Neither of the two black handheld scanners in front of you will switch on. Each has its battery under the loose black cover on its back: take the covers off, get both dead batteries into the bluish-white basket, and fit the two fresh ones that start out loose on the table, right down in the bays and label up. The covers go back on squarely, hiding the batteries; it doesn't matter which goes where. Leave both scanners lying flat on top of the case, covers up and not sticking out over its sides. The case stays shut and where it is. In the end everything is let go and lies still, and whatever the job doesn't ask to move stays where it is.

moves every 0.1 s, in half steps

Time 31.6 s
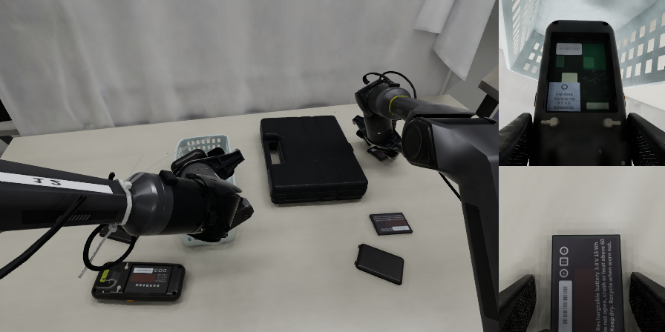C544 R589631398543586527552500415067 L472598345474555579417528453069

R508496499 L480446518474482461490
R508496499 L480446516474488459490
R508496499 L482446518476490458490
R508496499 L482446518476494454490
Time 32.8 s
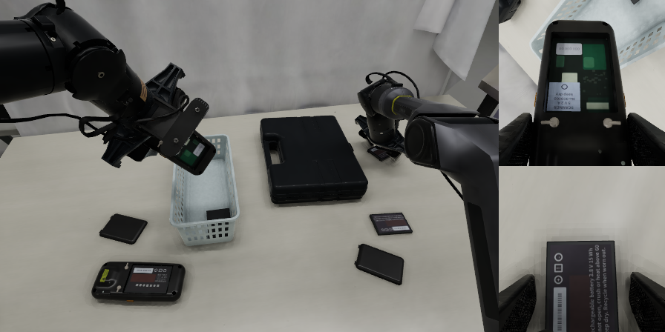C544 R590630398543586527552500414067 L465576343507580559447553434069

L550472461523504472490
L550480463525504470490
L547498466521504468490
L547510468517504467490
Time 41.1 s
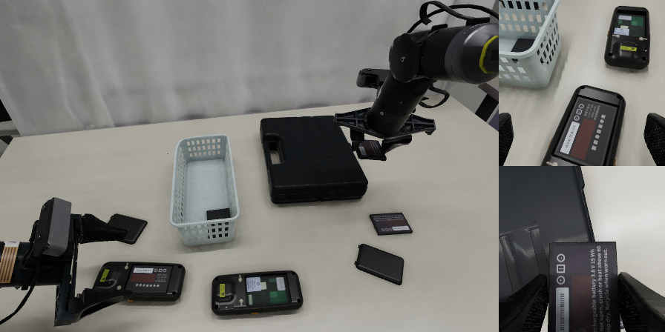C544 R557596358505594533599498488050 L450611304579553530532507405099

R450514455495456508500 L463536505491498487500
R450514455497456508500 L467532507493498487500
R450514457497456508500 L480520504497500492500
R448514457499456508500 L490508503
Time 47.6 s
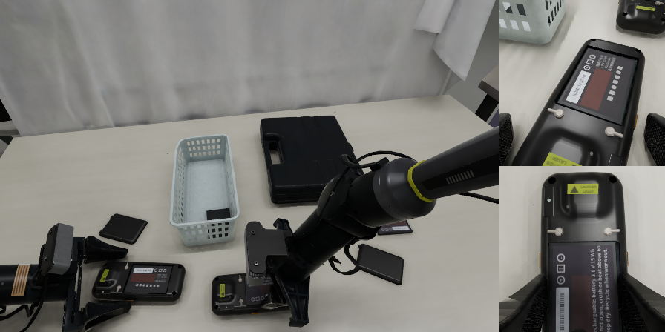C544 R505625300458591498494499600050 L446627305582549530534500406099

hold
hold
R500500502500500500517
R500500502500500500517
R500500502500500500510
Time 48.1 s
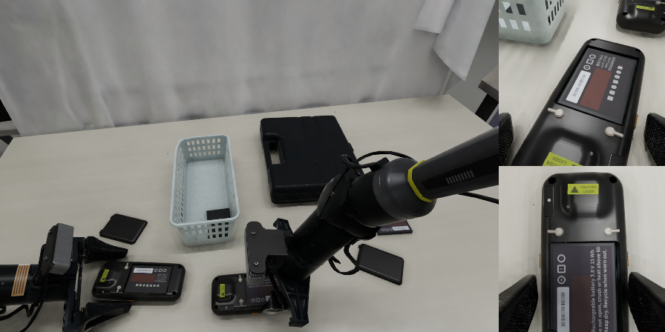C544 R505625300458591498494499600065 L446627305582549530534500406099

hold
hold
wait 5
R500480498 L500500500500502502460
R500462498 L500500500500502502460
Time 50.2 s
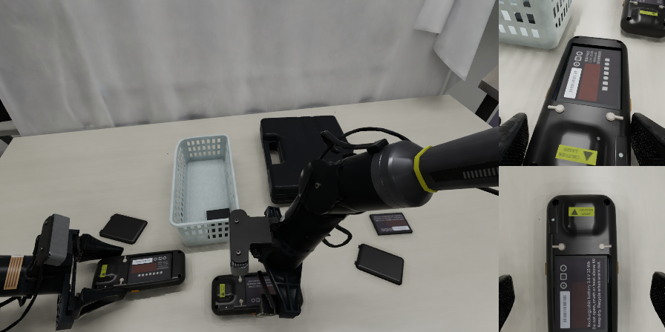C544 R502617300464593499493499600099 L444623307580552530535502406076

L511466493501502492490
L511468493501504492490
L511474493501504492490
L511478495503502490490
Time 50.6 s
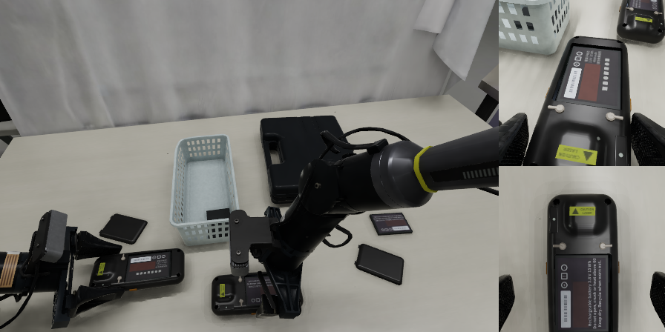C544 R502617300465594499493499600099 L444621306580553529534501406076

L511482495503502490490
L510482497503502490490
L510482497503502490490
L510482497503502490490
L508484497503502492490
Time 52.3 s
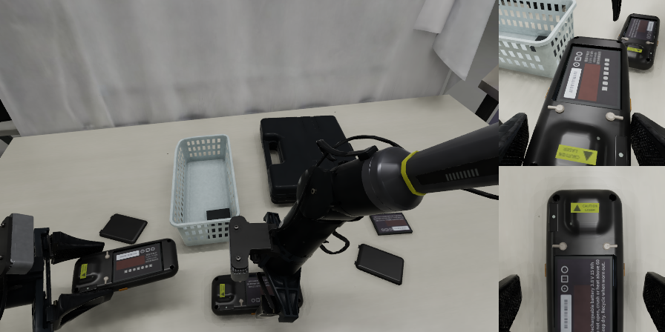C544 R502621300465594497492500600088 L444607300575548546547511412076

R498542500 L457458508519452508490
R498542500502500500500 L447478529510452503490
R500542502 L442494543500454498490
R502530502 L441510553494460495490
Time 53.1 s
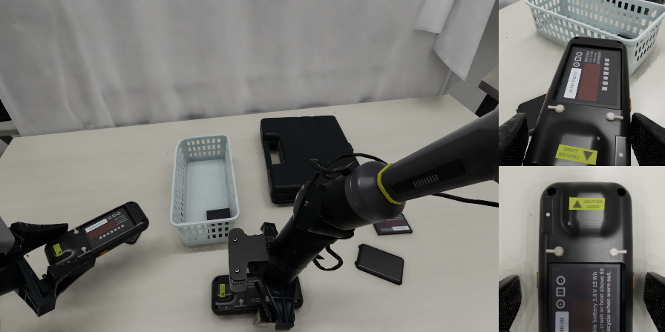C544 R501628300464593498491499600088 L432605309554546571576510436076

R506510501 L448524559492474495490
R504508500 L448524559492474497490
R502504502 L448524557494474497490
L448524557494474497490
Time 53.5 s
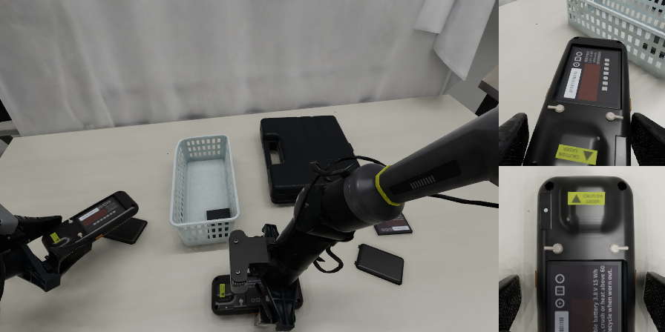C544 R502629300465594498492499600088 L424609319545547576585505447076

L448524557494474497490
L448522559496476498490
L448524557496476500490
L450522560496476500490
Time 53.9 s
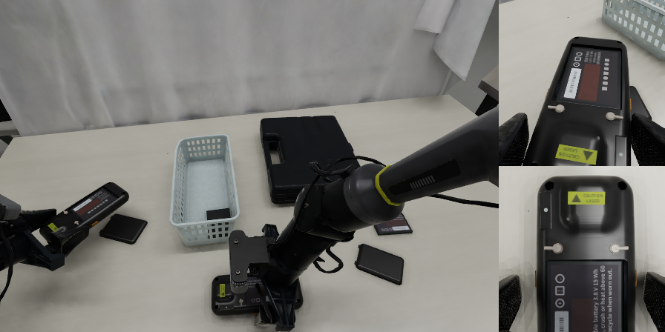C544 R502629300465594498492499600088 L418612326537548579590503456076

L452522560498478500490
L454522562498480500490
L456520562500482500490
L460518562502484500490
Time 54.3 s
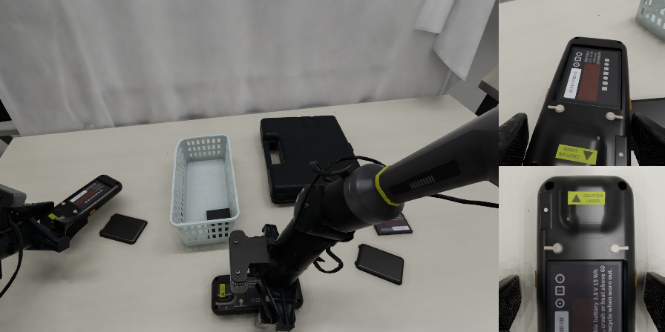C544 R502629300465594498492499600088 L411616335529548583594502466076

L462518565502486500490
L464516567504488500490
L468514565504490502490
L475510548504492502490
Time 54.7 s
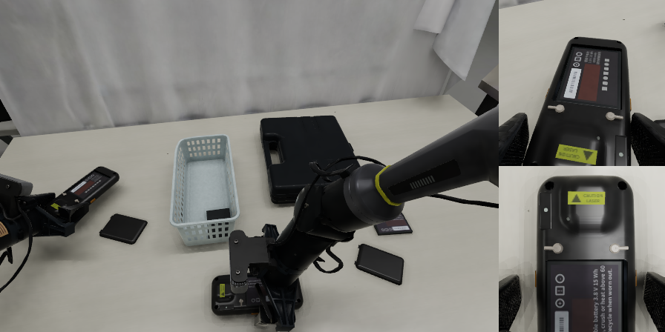C544 R502629300465594498492499600088 L407619344525547585596503471076

L478512540502494502490
L480516536502494500490
L482516537
L485512531504496502490
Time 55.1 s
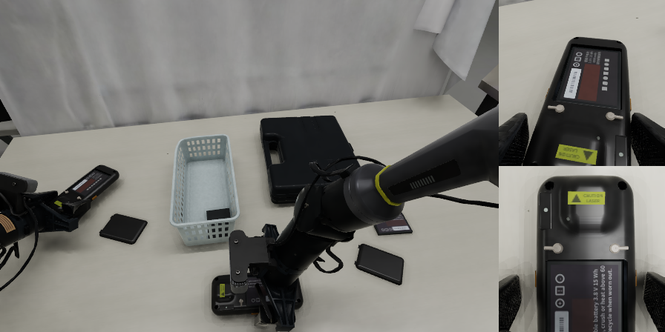C544 R502629300465594498492499600088 L405623348523547585596502473076

L488510525504496502490
L490510519
L492510517
L492508517
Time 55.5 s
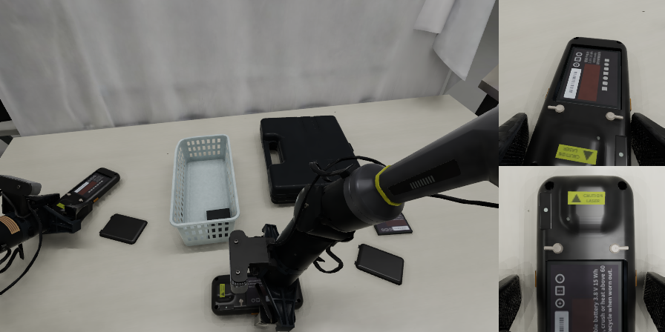C544 R502629300465594498492499600088 L404626349522547585596502473076

L492508517506498503490
L492502517506498503490
L495498516
L495498514
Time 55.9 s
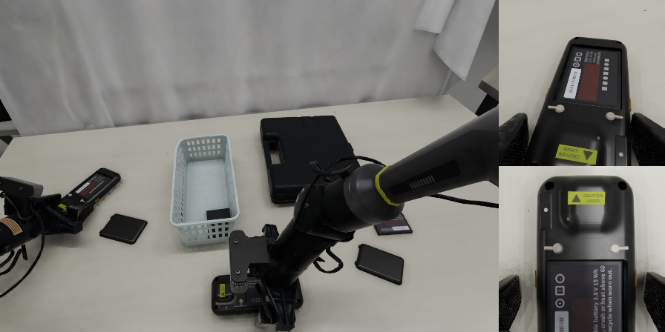C544 R502629300465594498492499600088 L404627349522546586596503473076

L493498511
L493498511
L493498511
L495498510
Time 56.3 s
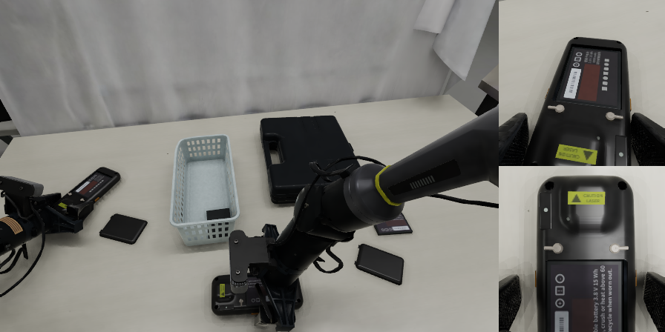C544 R502629300465594498492499600088 L404627350522546586596503474076

L497498506
hold
hold
hold
hold
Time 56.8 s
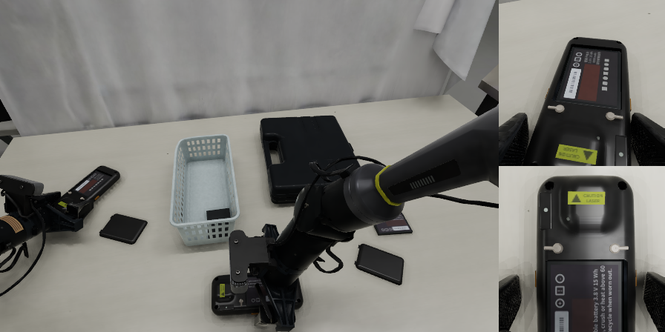C544 R502629300465594498492499600088 L403626351521545587597504474076

R500500500500500500470 L500500500500500500515
R500500500500500500470 L500500500500500500515
R500500500500500500483 L500500500500500500511
R500500500500500500490 L500506496
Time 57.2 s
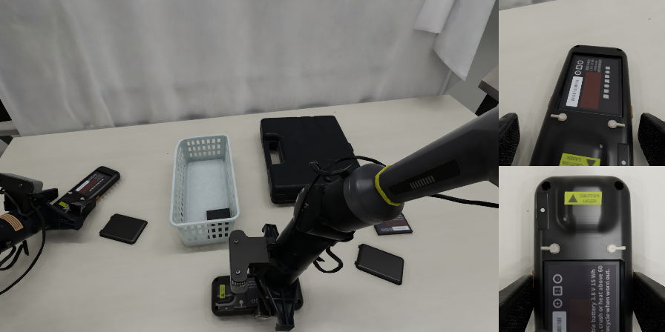C544 R502629300465594498492499600069 L403625352521543588597504474089

R500500500500500500490 L501508494
R500500498500500500490 L501508494
L501508494
L501508494
L499478494
L497450492494500499500
R502470502 L501448494488506497500
R504440504500504502490 L505464494482512494500
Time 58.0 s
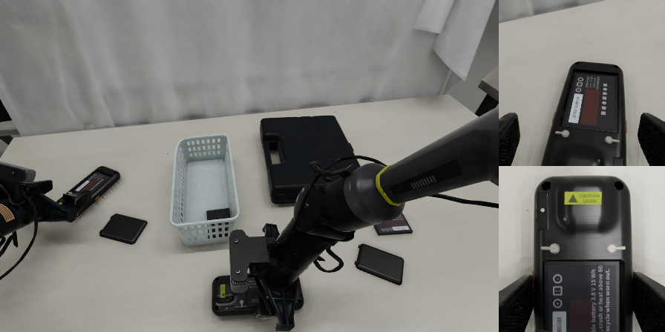C544 R502628300465594498493499600069 L404618352523546586596503473089

R502440504 L504488496482510494500
R506430521505510507490 L502502498480512500500
R513424535509518511490 L502510502478514502500
R516420546513522511490 L502512504476516504500
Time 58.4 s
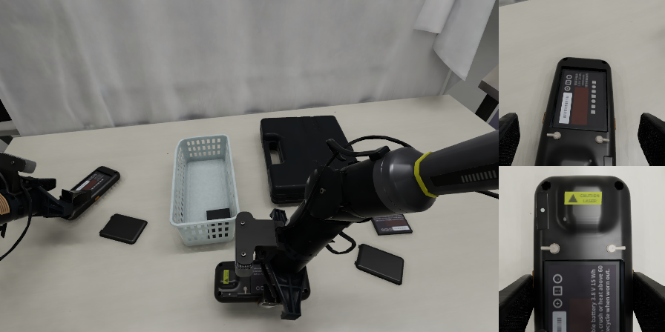C544 R504618302463593503499497600069 L405618352530555578594499465089

R519418552515526513490 L502516502477514508500
R523416554517530514490 L500520502477512512500
R523422554515528513490 L498520502479510512500
R525424559513530513490 L500524502487508509500
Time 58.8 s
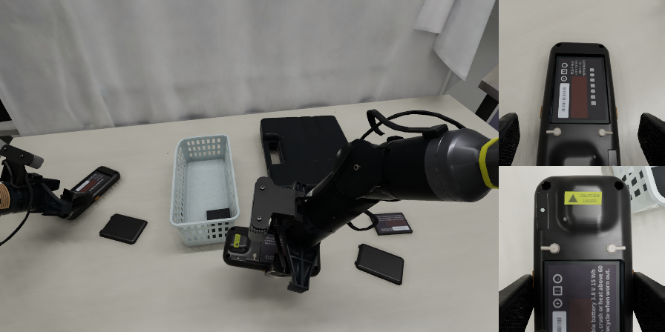C544 R508609309460590514512491599069 L405620352532564570591500459089

R526426565513534513490 L500530502493504505500
R521440552511528511490 L500528500
R521448552509528509490 L498534502
R523454554507528507490 L498536504
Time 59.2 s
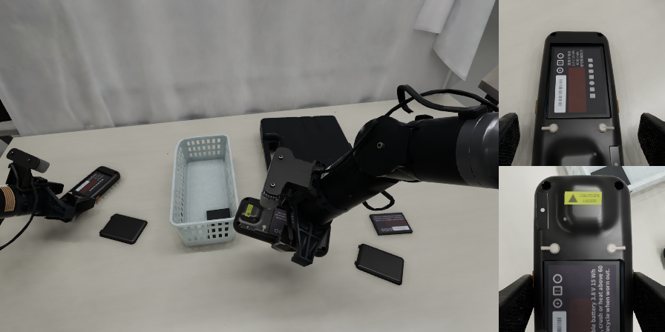C544 R512601317459588523530489595069 L405625352532567568590501457089

R526458561503532506490 L498528502
R530460565501534506490 L500516502
R532468567499534506490 L500506502
R532478567498534504490 L500504502
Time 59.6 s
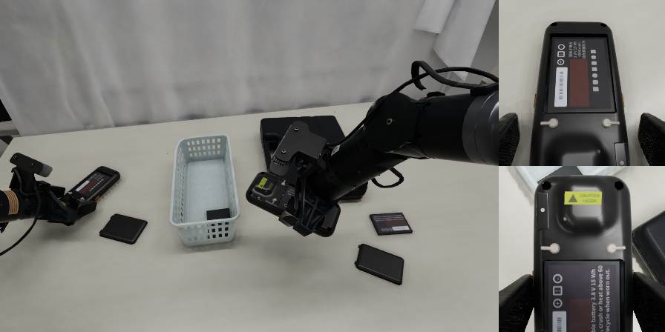C544 R517598326462588530547490588069 L405627352531567568591501457089

R532486565496534502490 L500506502
R532490565494536501490 L500506502
R534492566494536501490 L500504502
R534492566494536501490
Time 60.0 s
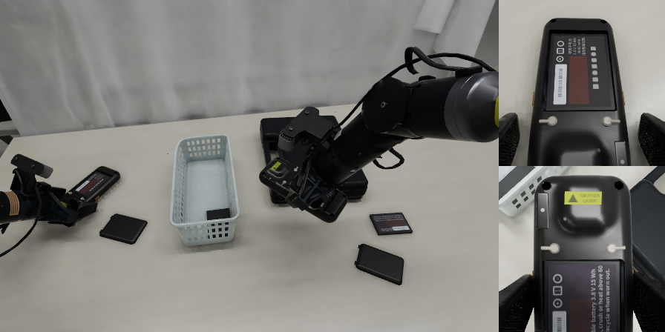C544 R522599335469590531563495578069 L405628352531567567591500458089

R534494566494534501490
R534494566494534501490
R536494566496534500490
R536492566498534500490
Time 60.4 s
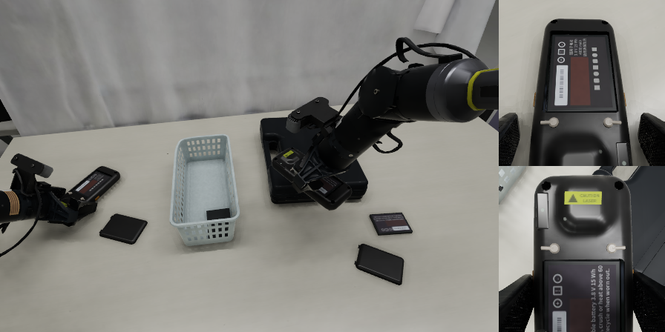C544 R528601344475592531576499565069 L405628352531567567591500458089

R536492566498534500490
R536492568498532500490
R536492568500532500490
R538492566500532500490
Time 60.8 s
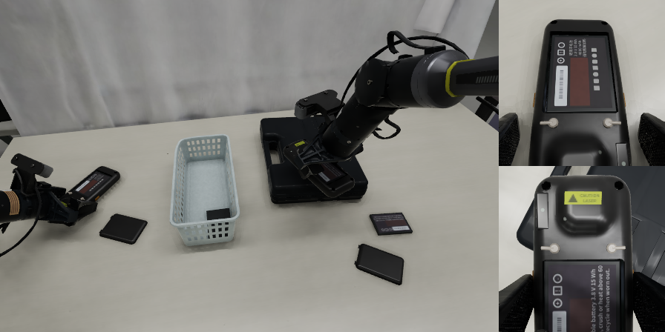C544 R533603353481593531586500551069 L405627352531567567591500458089

R538490566502534500490
R538490566502534500490
R538490566504532500490
R538492566504532500490
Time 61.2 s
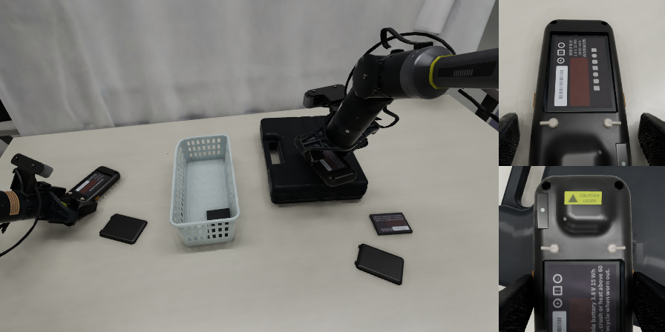C544 R538605362487594532594501535069 L405627352531567567591500458089

R538492566504530500490
R538494566504530500490
R538494564506528501490
R536494562506528501490
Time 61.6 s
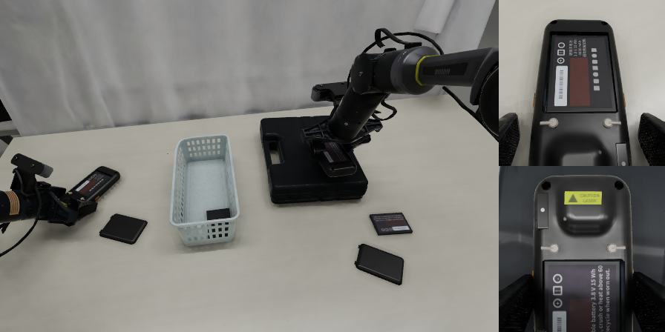C544 R543608371493594533598501519069 L405627352531567567591500458089

R528490545506520501490
R524492540506516499490
R521494536508512499490
R519494536508512499490
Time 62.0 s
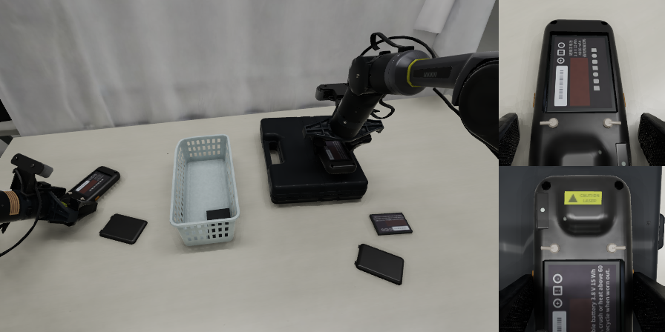C544 R546611376496595532599500511069 L405627352531567567591500458089

R519490532508510501490
R515488530510508501490
R512488525510504499490
R508490525510504499490
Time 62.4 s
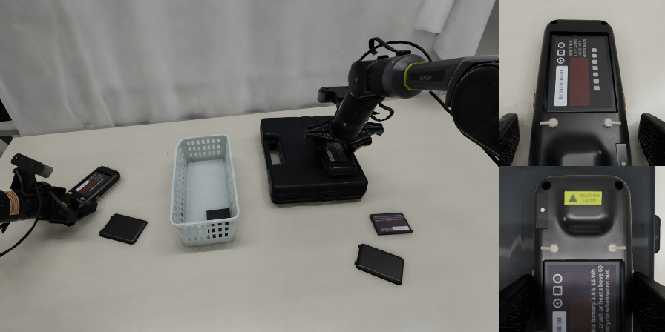C544 R547614377497595532600500508069 L405627352531567567591500458089

R508494523510502499490
R506498519508502501490
R506496517508502501490
R507494513506502501490
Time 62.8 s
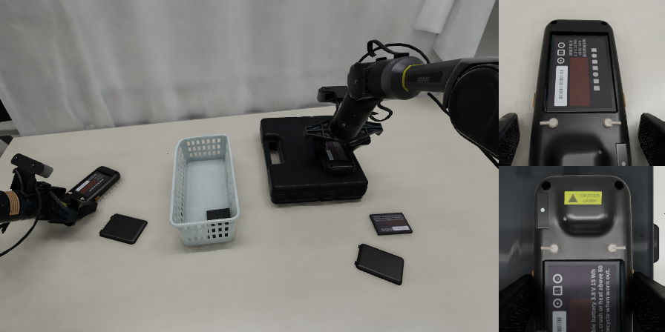C544 R547614379497594535600500508069 L405627352531567567591500458089

R507494509
R507494507
R507492507
R507492507
R505494507
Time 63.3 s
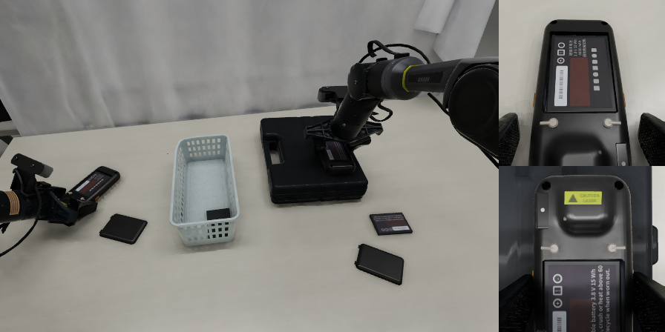C544 R548614379497594535600500507069 L405627352531567567591500458089

R503494506
R502494504
R502496504
R500496504
R500496504
R500496502
R500496502
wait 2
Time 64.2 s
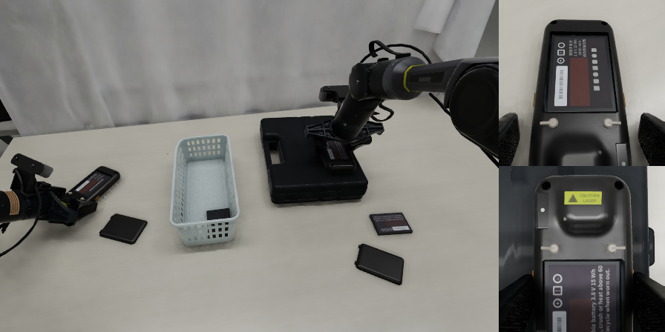C544 R548614380497593536600500507069 L405627352531567567591500458089

hold
hold
R500498500500500500522 L500500500500500500467
R500496500500500500522 L500500500500500500467
R500498500500500500515 L500500500500500500480
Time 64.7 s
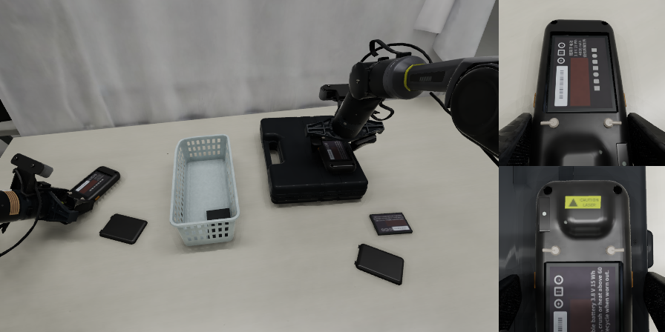C544 R548613380497593537600500507089 L405627352531567567591500458069

L500500500500500500488
R500504498 L500500500500500500488
R500504498 L500500500500500500488
R500504498
R500504496
R500504496
R501474494
R501444490
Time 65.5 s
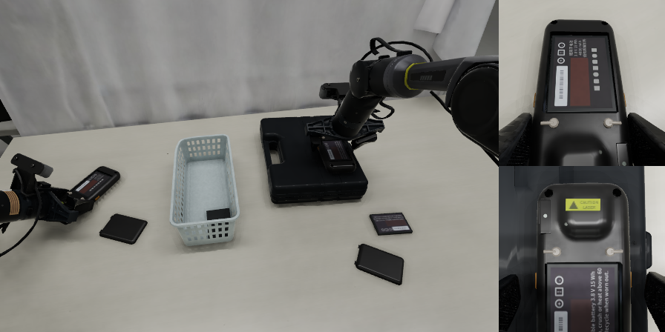C544 R548612380497593537600500507090 L405627352531567567591500458069

R501444490
R505438466498492498500 L500468498
R510438441498484496500 L500436498
R513454427496476496500 L512426499505506513490
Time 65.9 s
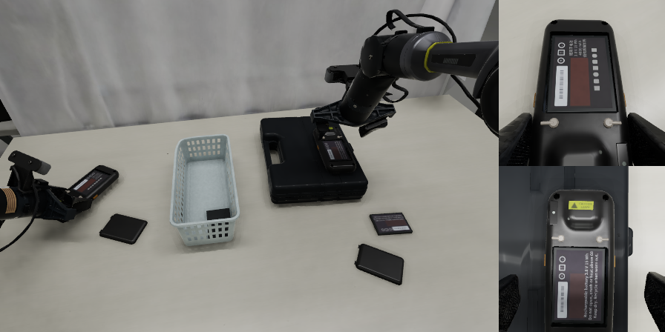C544 R549600376497592538599498511090 L405624351531568567591500458069

R513472425496474496500 L526426504514512525490
R511500427492470495500 L537438508519516538490
R509516429490466495500 L544448506518518542490
R506524432492464495500 L541448508518518544490
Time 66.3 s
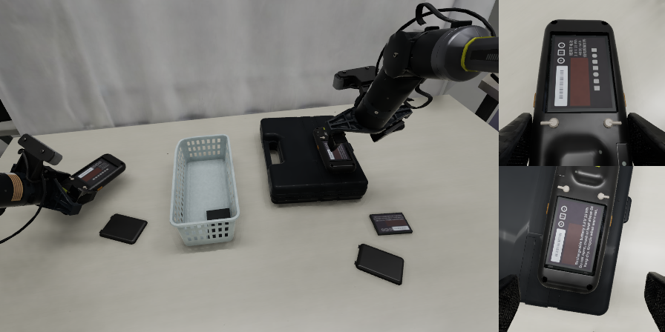C544 R552598365495594534596495528090 L411616352524569569584520450069

R506526434492464497500 L539446510518518544490
R506524436494464497500 L539442510518520544490
R506524438496464498500 L541442508518520544490
R506524436498464498500 L543440508516522542490
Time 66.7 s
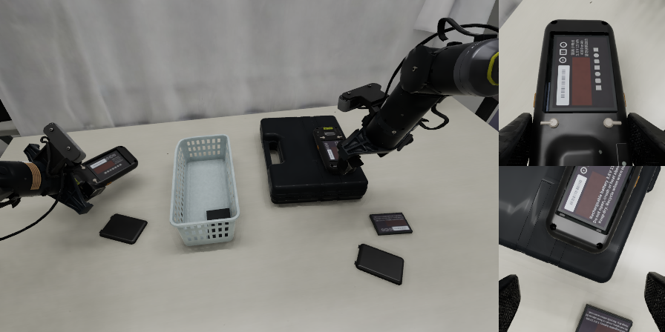C544 R554602354491595529588494547090 L418610353516568571568544442069

R506524438498466498500 L543440508514522542490
R506524438498466500500 L545438508512522541490
R506526438498468500500 L549432511514524542490
R506526436500468500500 L553424513514524542490
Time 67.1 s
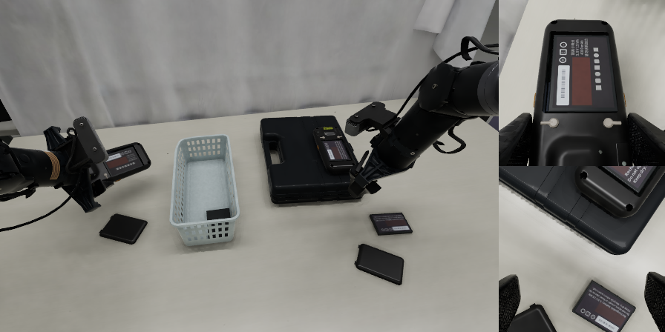C544 R556605345487596526579494561090 L424605353511569571549558436069

R506526436500468500500 L555422515514524542490
R508524436500470500500 L555420513512524541490
R508524438502470500500 L555418513510526543490
R506526438500472500500 L557416511508528541490
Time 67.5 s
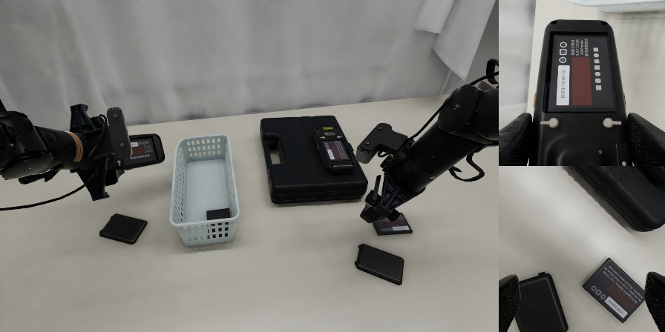C544 R559609333484596523565493576090 L435596355505568573520571432069

R506530440500474500500 L561414510504528539490
R502522458500482502500 L543432508504518522490
R502526458500484502500 L548434507502522522490
R504530454498482502500 L554430507498526524490
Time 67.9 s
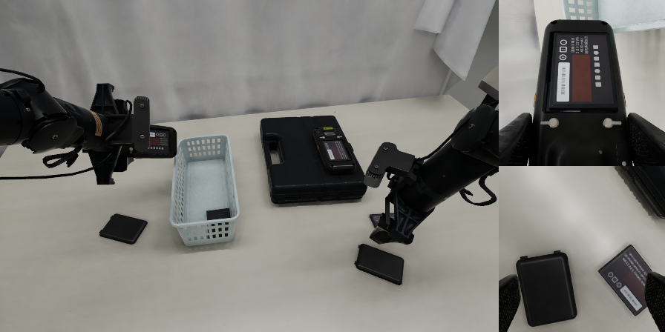C544 R560612326481596521555493583090 L443588356504570571498571430069

R505540446494480501500 L558434507492532525490
R505544444492480503500 L562446508488536523490
R503542450491484505500 L552470505482538518490
R502540454491486505500 L542488504478538516490
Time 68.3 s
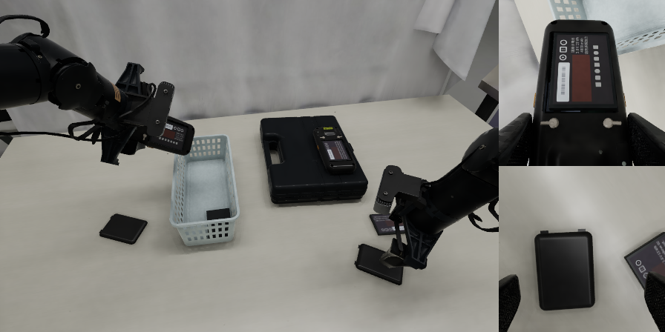C544 R562617319479596516546495589090 L452583357508578562475562426069

R499530468493492505500 L538500504477540514490
R496520480494496503500 L538506504477540514490
R493514487 L540516500484532521490
R493512489 L538524500489522529490
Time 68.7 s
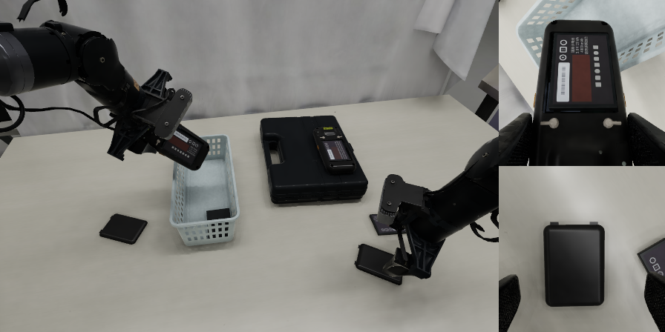C544 R562619317478596514543497590090 L458587357512587548455548425069

R493510489 L536532497499510536490
R493510489 L534534497506504543490
R493508489 L528532497514500544490
R495506493 L526530498518498544490
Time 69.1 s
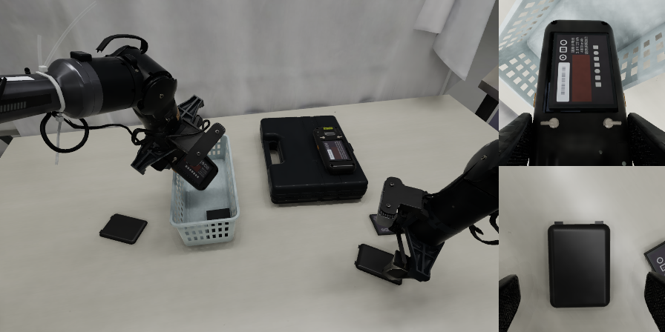C544 R562620315477597513544499590090 L465597355494588548441536428069

R496502498 L524526498522500542490
L522524496524502542490
L521512490530506543490
L517502486534508541490
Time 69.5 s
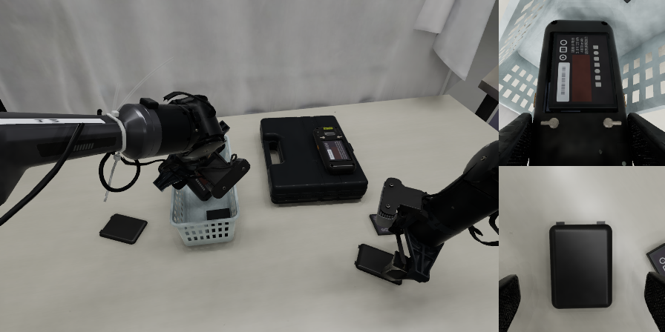C544 R562620315477597512544499590090 L471603353478578558431529434069

L514490483539510538490
L509488485537510536490
L501488492528506527490
L497488494524508522490
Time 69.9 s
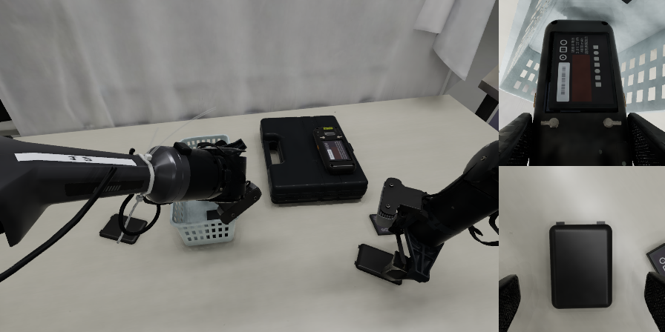C544 R562620315477597512544499590090 L474603350472563572421528445069

L497490492524508520490
L497492490524510520490
L495490493520508518490
L495492493520508518490
